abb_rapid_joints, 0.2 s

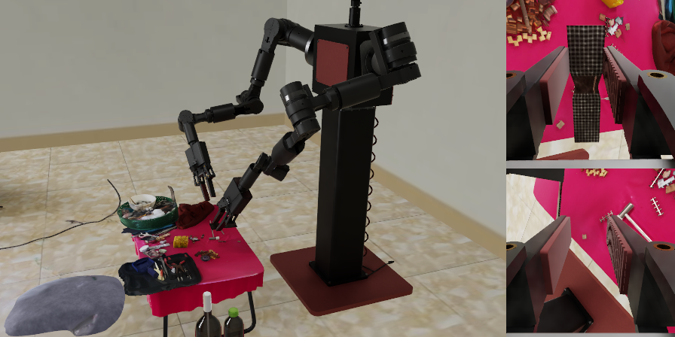R joints -72 92 117 -67 48 91 -35, 467 -122 165, -8 66 -75, 48 -63 -61, 29. L joints 12 74 -164 77 135 27 -130, 476 25 109, 29 -48 -83, 12 -84 53, 27. Camera 941 1677 956, -32 -88 -34, -94 34 0
T_ROB_R: MoveAbsJ [-72.2,92.0,116.6,-66.9,48.1,90.6,-35.2], vmax, fine, tool0;
T_ROB_R: g_MoveTo 29.5;
T_ROB_L: MoveAbsJ [12.5,74.1,-164.1,77.4,135.4,26.5,-129.8], vmax, fine, tool0;
T_ROB_L: g_MoveTo 27.2;

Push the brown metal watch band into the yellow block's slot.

T_ROB_R: MoveAbsJ [-66.4,90.2,117.8,-50.4,53.5,88.6,-48.0], vmax, fine, tool0;
T_ROB_R: g_MoveTo 29.2;
T_ROB_L: MoveAbsJ [15.2,74.1,-165.6,78.6,153.3,31.5,-159.1], vmax, fine, tool0;
T_ROB_L: g_MoveTo 24.1;
